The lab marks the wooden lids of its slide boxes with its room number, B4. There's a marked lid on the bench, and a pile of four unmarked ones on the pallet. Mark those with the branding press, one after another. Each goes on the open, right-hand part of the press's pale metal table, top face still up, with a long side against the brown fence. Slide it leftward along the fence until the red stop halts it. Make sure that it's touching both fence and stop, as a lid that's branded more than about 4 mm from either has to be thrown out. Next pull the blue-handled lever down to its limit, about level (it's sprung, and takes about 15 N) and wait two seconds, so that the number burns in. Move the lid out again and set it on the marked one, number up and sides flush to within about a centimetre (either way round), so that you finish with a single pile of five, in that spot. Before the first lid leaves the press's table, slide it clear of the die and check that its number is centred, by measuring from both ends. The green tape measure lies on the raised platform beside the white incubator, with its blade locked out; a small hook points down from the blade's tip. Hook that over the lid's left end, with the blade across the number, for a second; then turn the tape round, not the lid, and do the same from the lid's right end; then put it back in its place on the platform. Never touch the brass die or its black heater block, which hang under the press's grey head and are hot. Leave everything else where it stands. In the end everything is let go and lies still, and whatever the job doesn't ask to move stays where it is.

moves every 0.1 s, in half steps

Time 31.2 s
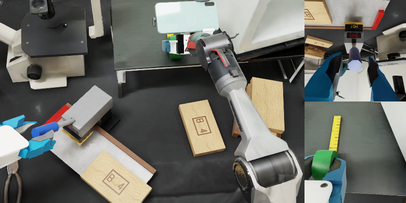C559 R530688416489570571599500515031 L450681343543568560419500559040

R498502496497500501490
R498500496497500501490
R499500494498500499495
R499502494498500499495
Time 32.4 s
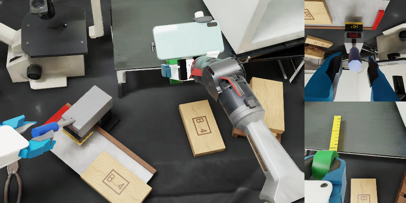C559 R528682387485573567597499522031 L450681343543568560419500559040

R456484359504462501500
R451494358503458502500
R447502358503454502500
R444508358502454501500
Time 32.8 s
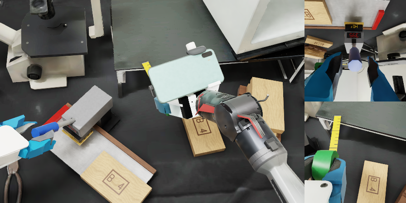C559 R522683364471574561590499544031 L450681343543568560419500559040

R443514360502452501500
R444522361502454501500
R445532364502456501500
R443538367502458504500
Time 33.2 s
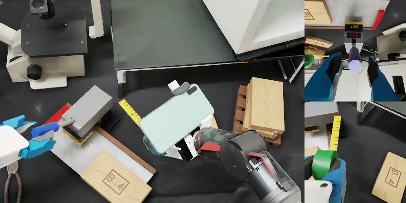C559 R514689341458575551576499565031 L450681343543568560419500559040

R440548375502464504500
R439556384502468504500
R442564407502478504500
R448570431502486504500
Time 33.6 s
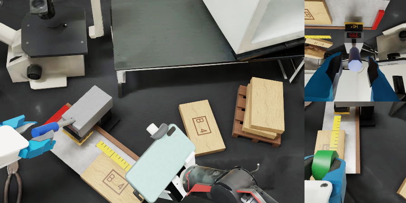C559 R505701321449575542563500577031 L450681343543568560419500559040

R460560463504494505500
R466550482504498505500
R477528494
R486510500
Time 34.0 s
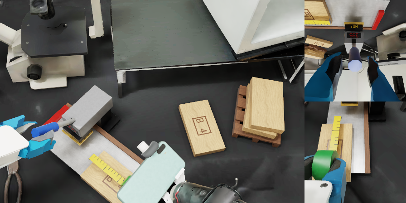C559 R501709318448574542563500578031 L450681343543568560419500559040

R491500499
R493498500
R494500498
R497500498
R497500498
R497500498
R497500498
R497500498
R497500498
R497500498
R497500498
R497500498
R497500498
R497500498
R497500498
R497500498
R497500498
R497500498
